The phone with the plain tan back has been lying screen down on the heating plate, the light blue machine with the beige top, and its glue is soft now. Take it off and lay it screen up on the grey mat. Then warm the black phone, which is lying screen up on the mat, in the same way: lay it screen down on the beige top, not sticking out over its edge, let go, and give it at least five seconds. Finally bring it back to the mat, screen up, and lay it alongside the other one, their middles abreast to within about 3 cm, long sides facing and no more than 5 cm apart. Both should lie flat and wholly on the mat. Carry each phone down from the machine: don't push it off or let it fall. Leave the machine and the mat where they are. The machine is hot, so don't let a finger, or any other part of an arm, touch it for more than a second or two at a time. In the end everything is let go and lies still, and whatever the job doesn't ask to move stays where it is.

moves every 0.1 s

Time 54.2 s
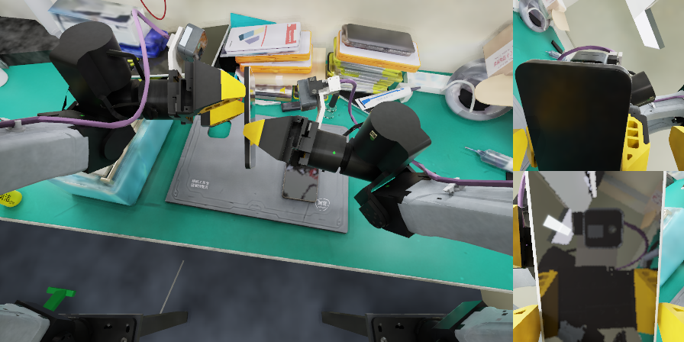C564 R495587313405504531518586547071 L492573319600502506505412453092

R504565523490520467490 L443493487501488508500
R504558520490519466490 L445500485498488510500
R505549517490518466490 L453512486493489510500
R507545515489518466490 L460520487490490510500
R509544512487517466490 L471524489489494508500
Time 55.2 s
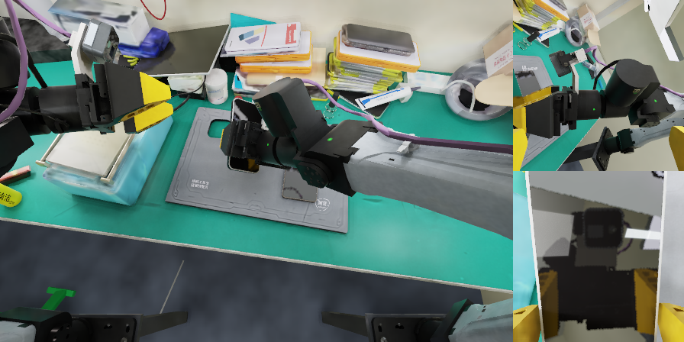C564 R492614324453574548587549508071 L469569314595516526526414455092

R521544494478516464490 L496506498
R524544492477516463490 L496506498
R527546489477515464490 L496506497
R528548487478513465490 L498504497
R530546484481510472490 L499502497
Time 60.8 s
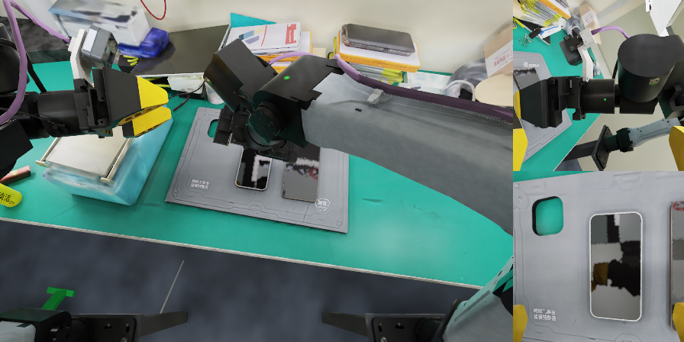C564 R498609323488590541597520484093 L468571314595516526526413457092

hold
hold
hold
hold
hold
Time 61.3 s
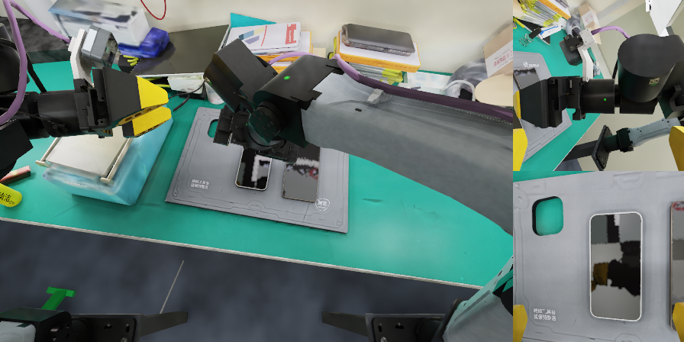C564 R498609323488590541597520484093 L468571314595516526526413457092

hold
hold
hold
hold
hold
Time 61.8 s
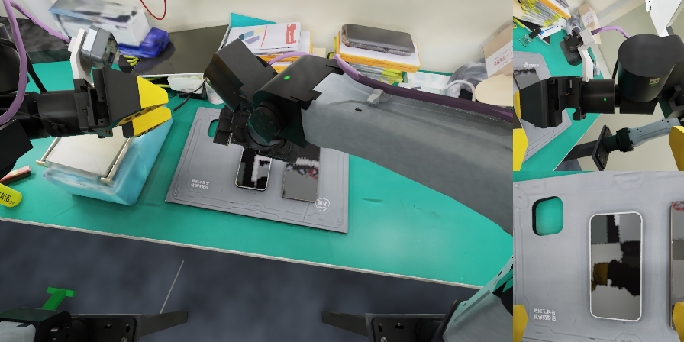C564 R498609323488590541597520484093 L468571314595516526526413457092

done
